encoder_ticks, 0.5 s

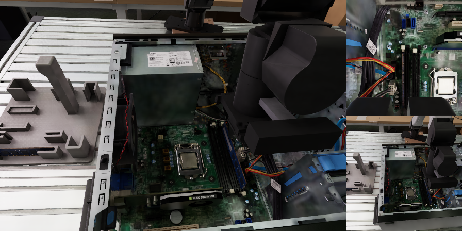R joints 22 129 111 -56 -1 -2, 428 177 68, 24 12 -96, 41 -91 -1, 0. Camera 669 120 388, -59 -15 -79, -31 95 5
2300,3519,3313,1410,2033,2028,0

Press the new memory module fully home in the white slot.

2300,3556,3386,1429,2036,2030,0
